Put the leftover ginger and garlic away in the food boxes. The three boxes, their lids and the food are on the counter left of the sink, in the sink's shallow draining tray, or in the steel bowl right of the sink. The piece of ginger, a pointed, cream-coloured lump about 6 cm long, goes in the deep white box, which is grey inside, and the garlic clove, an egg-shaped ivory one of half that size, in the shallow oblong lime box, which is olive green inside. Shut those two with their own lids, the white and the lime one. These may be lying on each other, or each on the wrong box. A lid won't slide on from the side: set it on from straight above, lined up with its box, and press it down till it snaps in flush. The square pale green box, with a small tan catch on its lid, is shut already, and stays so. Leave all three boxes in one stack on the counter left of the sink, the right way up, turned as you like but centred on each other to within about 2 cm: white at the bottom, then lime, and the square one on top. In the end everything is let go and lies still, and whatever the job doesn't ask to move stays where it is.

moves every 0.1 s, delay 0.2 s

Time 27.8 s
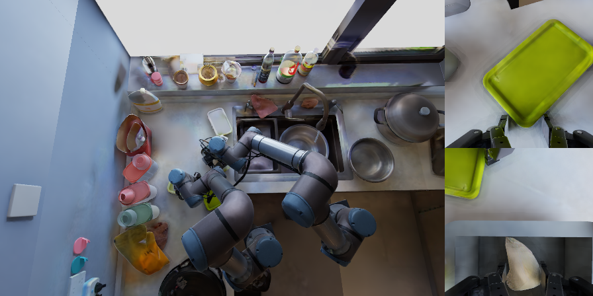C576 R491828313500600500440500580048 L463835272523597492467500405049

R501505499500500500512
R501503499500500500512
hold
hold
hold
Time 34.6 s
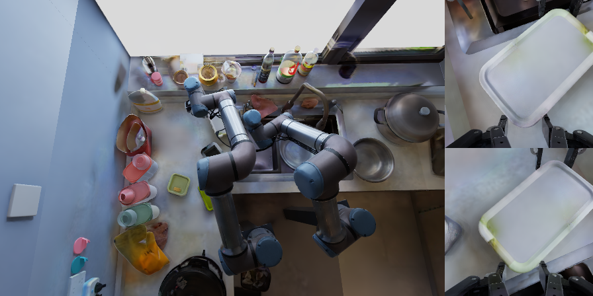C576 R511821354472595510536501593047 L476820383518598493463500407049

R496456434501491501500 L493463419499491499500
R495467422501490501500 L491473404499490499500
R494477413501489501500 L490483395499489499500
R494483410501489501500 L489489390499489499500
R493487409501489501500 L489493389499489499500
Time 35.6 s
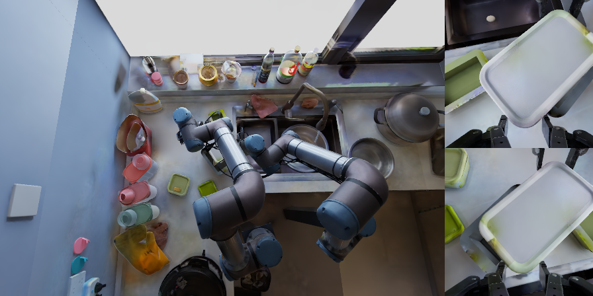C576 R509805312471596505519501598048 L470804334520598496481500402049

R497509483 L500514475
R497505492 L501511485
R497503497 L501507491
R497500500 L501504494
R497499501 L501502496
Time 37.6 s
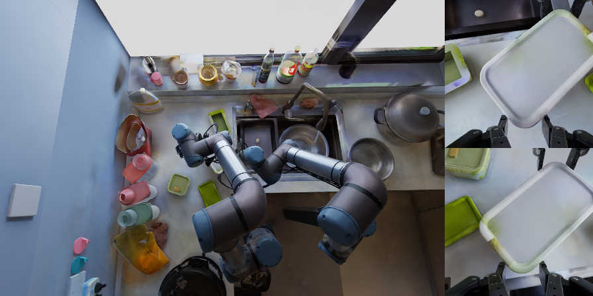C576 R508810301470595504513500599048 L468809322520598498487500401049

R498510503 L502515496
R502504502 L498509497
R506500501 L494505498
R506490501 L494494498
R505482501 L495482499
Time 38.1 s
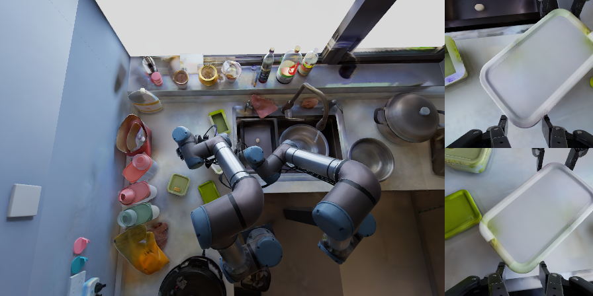C576 R509815302470595503510500599048 L468814321520598498490500401049

R501479500 L498478500
R497479500 L501477500
R495484500500500500476 L504482500501500500476
R492488501500500501476 L505488500500500500476
R493498501500500501476 L505499500500500500476
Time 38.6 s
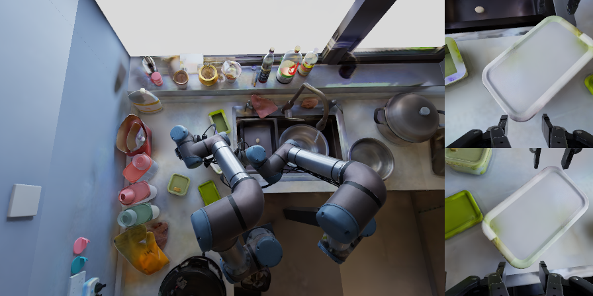C576 R510811302470595503510500599047 L467810320521598497490499401049

R495506501 L504509500
R496510500500500500483 L503513500500500500484
R497513500 L501515500
R498510500 L501513500
R498507500 L501510500
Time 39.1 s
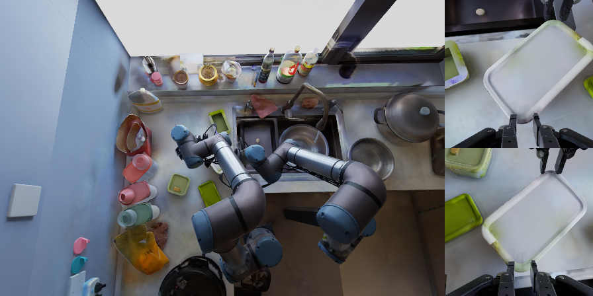C576 R509811302470595503511500599023 L468810320521598497490499401024

R499505500 L501507499
R499503500 L501505499
R499495500 L500497499
R499488500 L500490500
R499488500 L500490500
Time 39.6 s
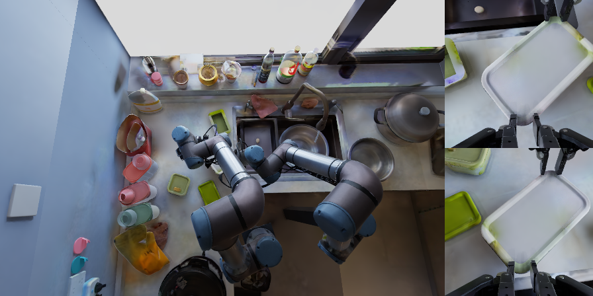C576 R509813302470595503511500599023 L468812320521598497490499401024

R498488500 L500490500
R498491500 L500492501
R498494500 L500495501
R498496500 L500496501
R498497500 L500497501
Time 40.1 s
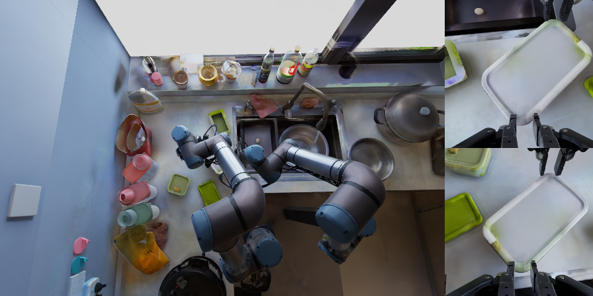C576 R509811302470595503511500599023 L468811320521598497490499401024

R499497500 L500497501
R499498500 L500498501
hold
hold
hold
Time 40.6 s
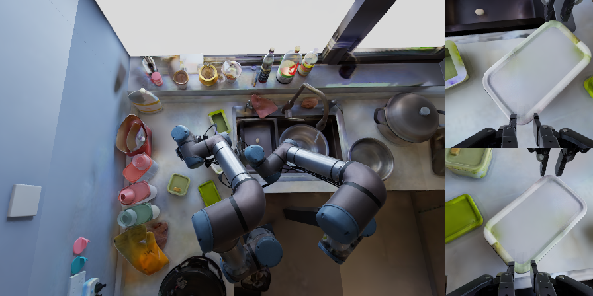C576 R508810302470595503511500599023 L468810320521598497490499401024

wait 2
R500489501
R501477501
R513477512500487498500
R526481524500474496500
R542496539501458493507
R553508551502446491507
R561518558503438489511
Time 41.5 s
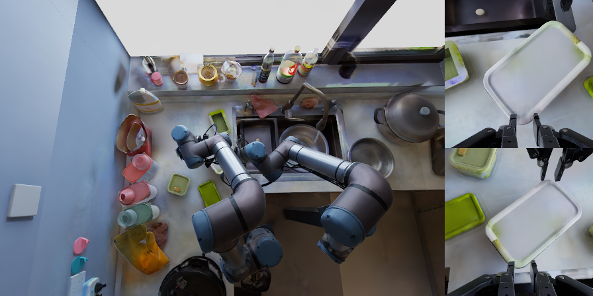C576 R511805305471596501501500600023 L468810320521598497490499401024

R566524563504434489511
R569529565506431489512
R571530566507430490507
R571531566509430491510
R571532566510430492507
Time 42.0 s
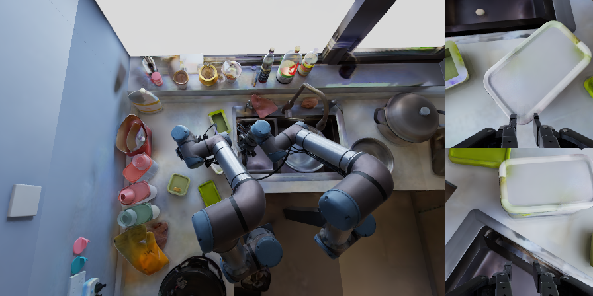C576 R529810322485599491442499581033 L468810320521598497490499401024

R565538561510436494508
R559543556510442495506
R547553545508453497506
R538562535506463498500
R526572522504476498500
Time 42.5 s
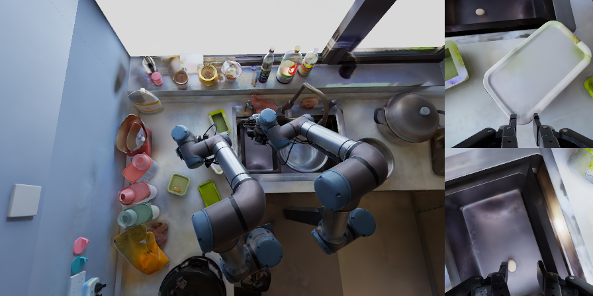C576 R548820341498600496403499525042 L468810320521598497490499401024

R516579513502485499500
R510572506501492499500
R505563502500496500500
R503545500
R502529500
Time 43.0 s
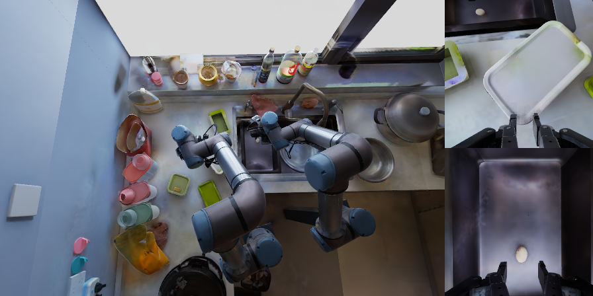C576 R556840348500600500400500500045 L468810320521598497490499401024

R501516500
R501509500
R501505500
R501503500
hold
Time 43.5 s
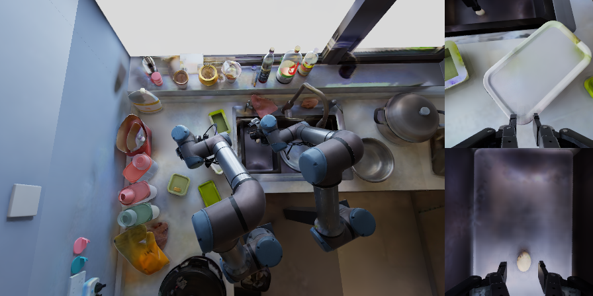C576 R556849348499600500400500499045 L468810320521598497490499401024

hold
hold
hold
hold
hold
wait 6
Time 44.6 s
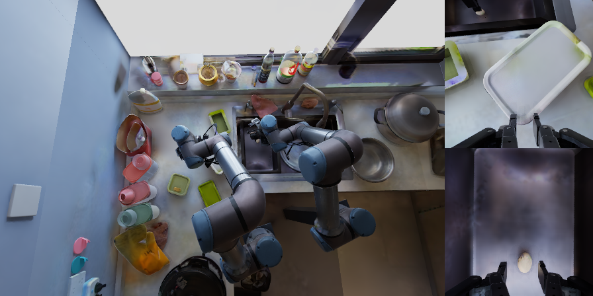C576 R557849348499600500400499499045 L468810320521598497490499401024

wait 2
R498508500500504500500
R496515500500508500500
R496520500500509499500
R496524499500509499500
R498524499500506499500
R499523499500504500500
R499518499500502500460
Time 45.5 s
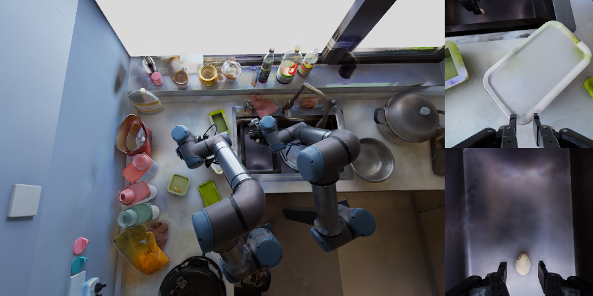C576 R556853348500600500400500505045 L468810320521598497490499401024

R500512500500501500460
R500508500500500500460
R500505500
R500503499500500500461
R500503499500500500476
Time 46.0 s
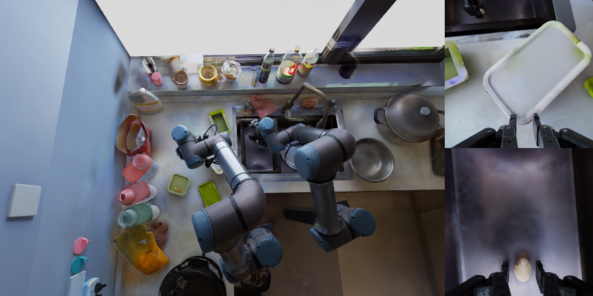C576 R555857348500600501400500508031 L468810320521598497490499401024

R500503499500500500477
R500502499499500500477
R500502499
R500502499
R500502498
R500502498
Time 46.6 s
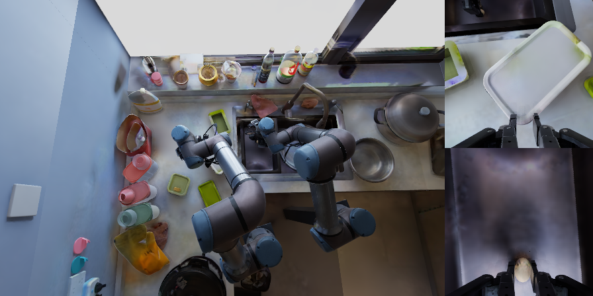C576 R555857349500600501400500508023 L468810320521598497490499401024

R500502498
R500502498
R501502498
R501502498
R501502498
R501502498
R501502498
R501502498
R501502498
R501502498
R501502498
R501502498
R501502498
R501491498
R501480498
R501456498
R500434501
R496418496503502500490
R491408491504504500490
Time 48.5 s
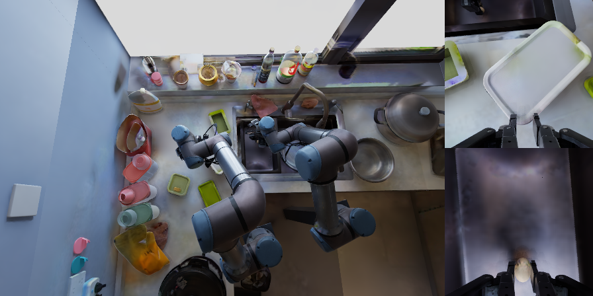C576 R555853348500600500400500508023 L468810320521598497490499401024

R473413489507513501490
R455421488508521502490
R432437496508533503490
R413450504508542504490
R400459518505548505490
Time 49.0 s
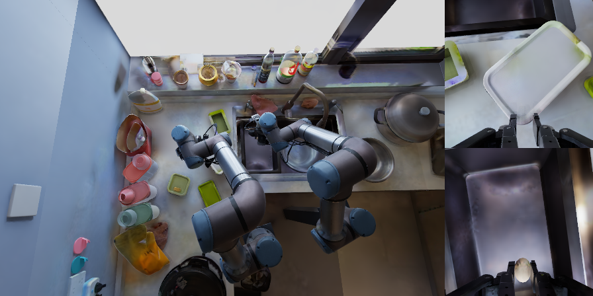C576 R550829346500600505401499517023 L468810320521598497490499401024

R393466528503552506490
R391472537501554507490
R390474543500555508490
R401483544499550508490
R413492542499544508490
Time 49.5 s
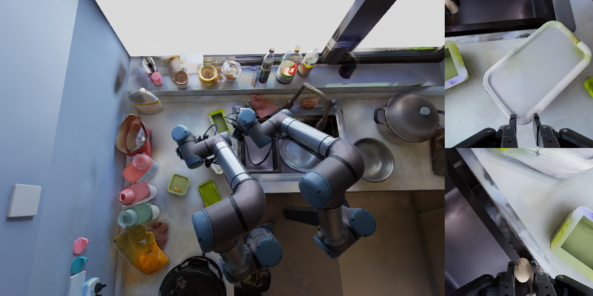C576 R521816352498599510421492561023 L468810320521598497490499401024

R438505531499532507490
R459515520500521505490
R477515511500512503490
R488512505500506501490
R494507503
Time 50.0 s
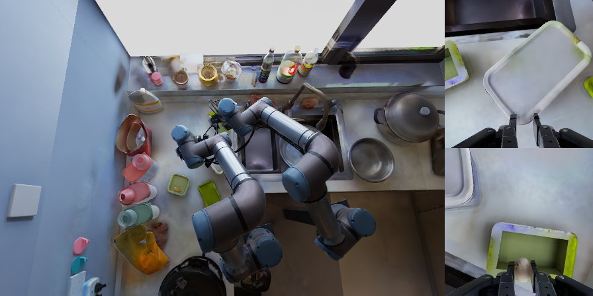C576 R498815364495599511454488588023 L468810320521598497490499401024

R497504501
R499502501
hold
hold
hold
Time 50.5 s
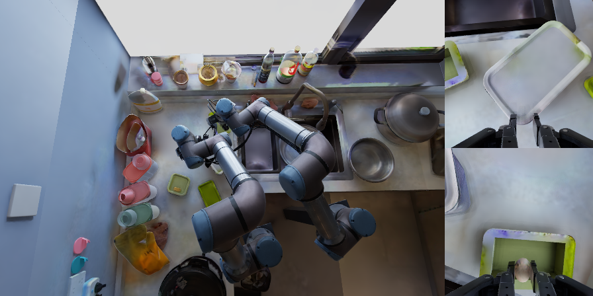C576 R495817365495599511457488589023 L468810320521598497490499401024

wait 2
R499509499
R499519499
R499528499
R499535499
R500536498
R500536499
R500527499500500500514
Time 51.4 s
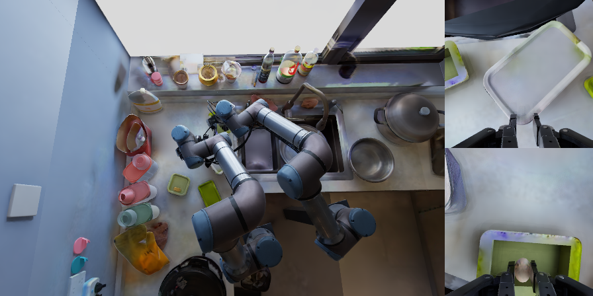C576 R495822365495599511457488589023 L468810320521598497490499401024

R500518499500500500512
R500511499500500500512
R501506499500500500512
R501503499500500500512
R501502499
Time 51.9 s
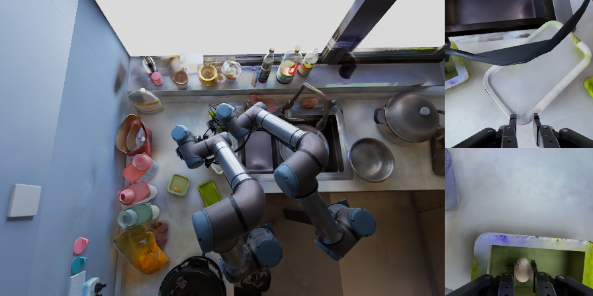C576 R495830365495599512457487589029 L468810320521598497490499401024

hold
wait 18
R500488500 L500495500
R500476500 L500490500
R502456489499502501500 L499481499
R504439478498504503500 L498473499
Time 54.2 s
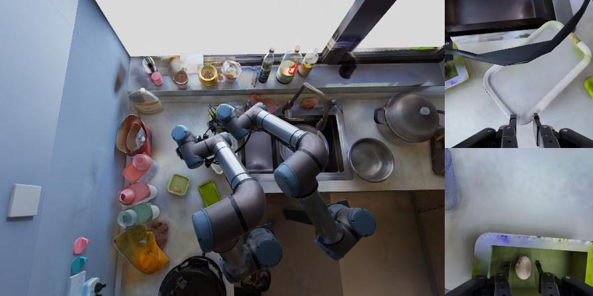C576 R495830364495599512457487589034 L468810320521598497490499401024

R509438449495510506500 L493474489500502498500
R514442422493514508500 L489477479500503496500
R517455401492518510500 L484487464500505495500
R518467388492521511500 L481496452500507494500
R518477381493522512500 L480504443500508494500
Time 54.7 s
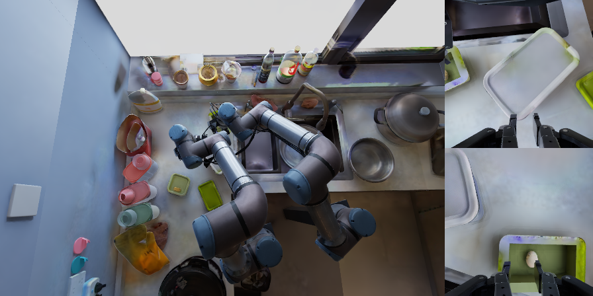C576 R497813355492599509464488592034 L467804318522597497488499401024

R518484377493523512500 L480510438500509494500
R516490374494523511513 L482513436500509495524
R513494373495524510513 L484516435499509496524
R509503372495524508513 L488519435500510499524
R506510372496524506513 L490522435500510501524
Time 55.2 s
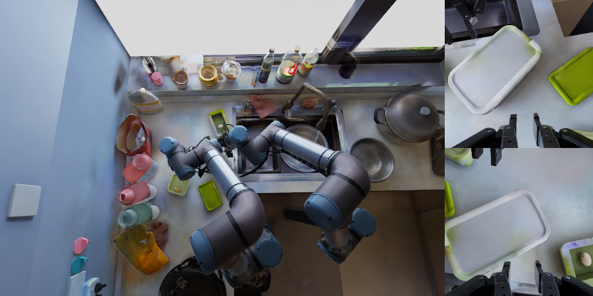C576 R501806320481598506487492599034 L461805302527596494480500402024

R501520373496523504508 L494527437501510503516
R499527374496523503500 L498530438501510505500
R494532376496523500500 L503536447502508507500
R490535377496523498500 L507540455503507509500
R488541392496521496500 L509540468503505509500
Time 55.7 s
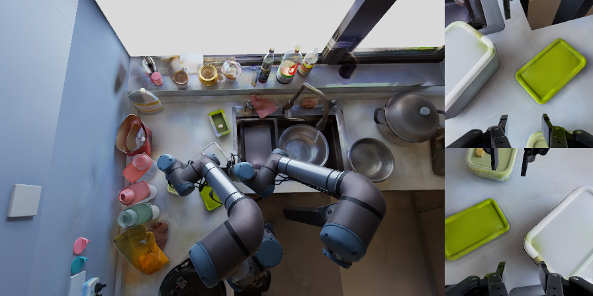C576 R501809282476597507512496599047 L458812283526596492470500404048

R488547406495518495500 L509539478502503508500
R491547434496513495500 L507532487502502505500
R493544458497509497500 L505527492501501503500
R497533476499505498500 L503518496
R499523488 L502512498
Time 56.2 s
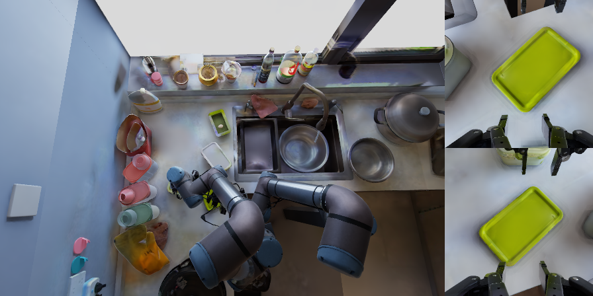C576 R497820251481598507532500595047 L460823273517598494466500406048

R500514494 L501507499
R501509497 L501504499
R501505498 L501502499
R501504499
R501502500
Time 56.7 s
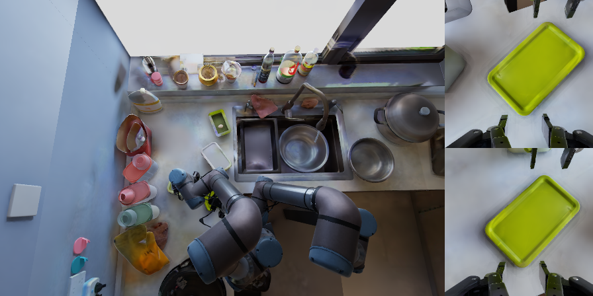C576 R496826247482598507535500594047 L460826273516599494465500406048

hold
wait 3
R501507501 L501509500
R502516501499499500500 L502518500
R502522501 L502524500
R502525500 L501527500
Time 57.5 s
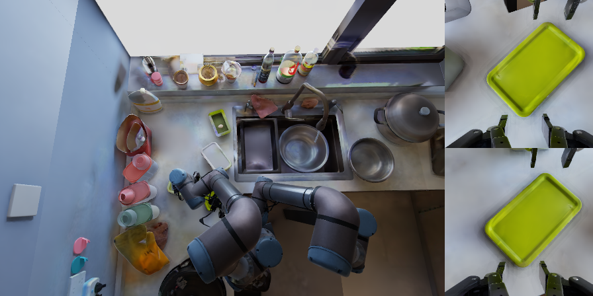C576 R496828247482598507535500594047 L461827272516598494465500406048

R498520501 L504521498
R494514502 L508514497
R492507503 L509508497
R490502503 L509503497
R492500503 L507501498
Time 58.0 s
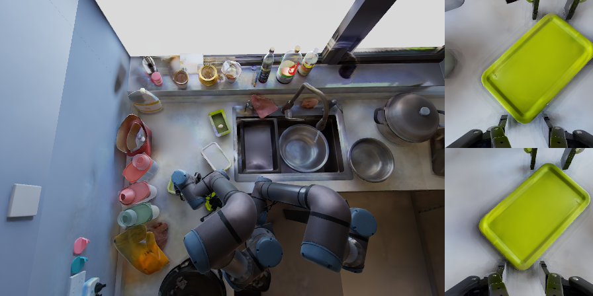C576 R497834247482598506534500594047 L462834272516598494465500406048

R494499502 L506500498
R495489502 L505491497
R495479502 L504481497
R495463500501501501500 L503466495
R493447499502502502500 L502452495499501498500
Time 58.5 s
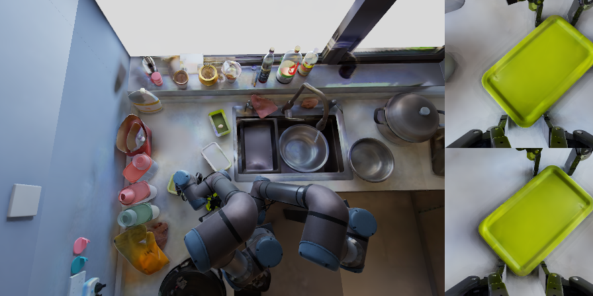C576 R495834247483598505534501594048 L463834272516599495465500406049

R492437498502503503500 L501442495498502497500
R492430498502503504500 L501436495498503497500
R493434506502503504500 L502439503498503497500
R495439515502503505500 L503444511499503497500
R498453536503503505500 L506457533499503497500
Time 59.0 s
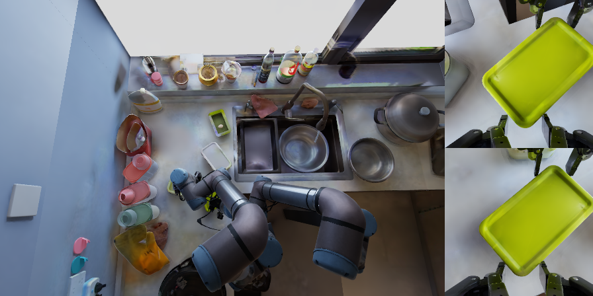C576 R494820246482598506535500594048 L463820272517598494464500407049

R501466556503504506500 L509470553499503496500
R504478575503504506500 L512482572498503496500
R507487589503503506500 L515491585498502496500
R510492598503503506500 L516497594498502496500
R511495604503502506500 L517500599498501497500
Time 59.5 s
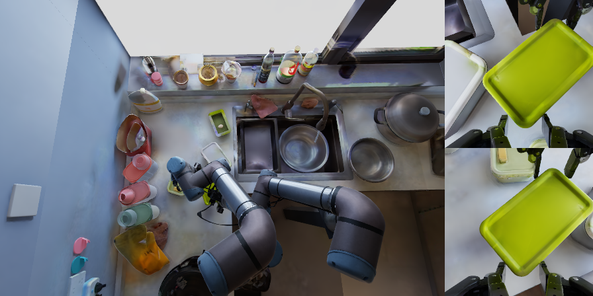C576 R495808257478597509538500592048 L464807284519598493461501408049

R512496607502501505500 L518500602498501497500
R513497609502501505500 L518500603498501497500
R513496611502501504500 L518499604498501497500
R513495611502501504500 L518499605498501498500
R513495611502501504500 L517499605
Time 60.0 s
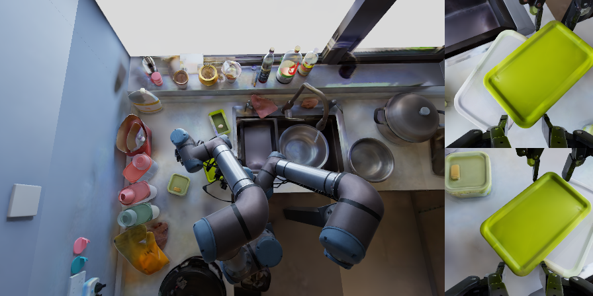C576 R499807287474596511540500592048 L469807314522597491460500408049

R513494611502501504500 L517498605498500498500
R512494611502501504500 L517498605
R512494612502501504500 L517498606499500498500
R512494610502501503500 L516498604499501498500
R512495608502501503500 L516499602
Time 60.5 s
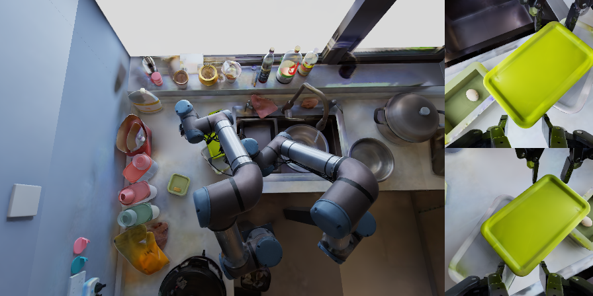C576 R503806319471595512540500592048 L474806346523597490460500408049

R510502593502501502500 L514506586
R509509577 L512513571
R506520557 L509524550
R504529541 L507533534
R502531526 L505535520
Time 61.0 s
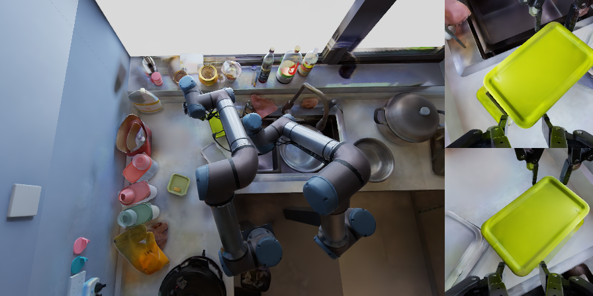C576 R506807348469594514541500591048 L478806375524597490459500409049

R501530517 L504534511
R500521511 L503526505
R499513508 L503517501
R499506506 L502510500
R499501505 L502506499
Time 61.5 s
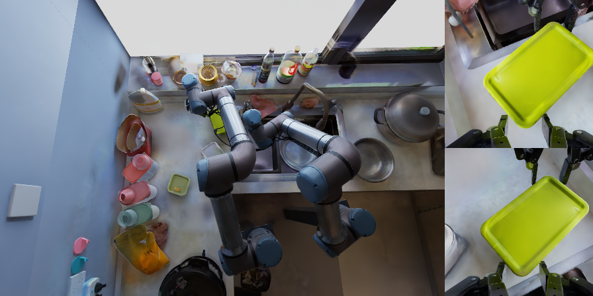C576 R508816355469594514541500591048 L479815382524596489459500409049

R499499504 L502504498
R498498504 L502502498
R498497504 L502502498
R498497504 L502502498
R498497504 L502502498
R498497504 L502502498
R498497504 L502502498
R498497504 L502501498
R498497504 L502501498
R498497504 L502501498
R498497504 L502501498
R500504505501498501500 L502509498499498499500
R501510507501497501500 L502516497499497499500
R501515507501497501500 L502521497499497499500
R500518506 L501524497499497499500
